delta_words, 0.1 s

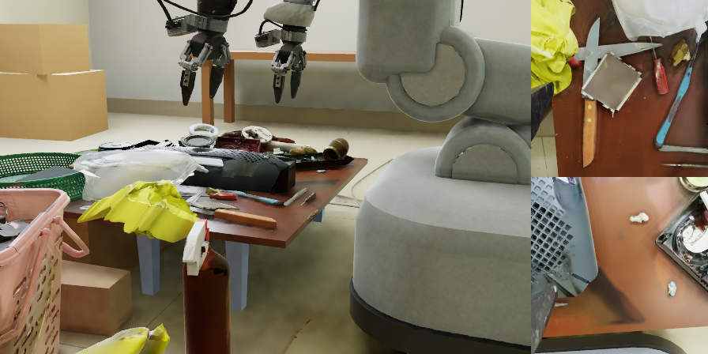R 44 150 1283, -10 99 4, 36 0 93, 101. L -118 125 1050, -20 98 8, 35 -1 94, 101. Camera 318, 0 24 97, 100 0 0

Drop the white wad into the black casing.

R right 6 near 3 tipright 1 L right 3 up 2 tipaway 0
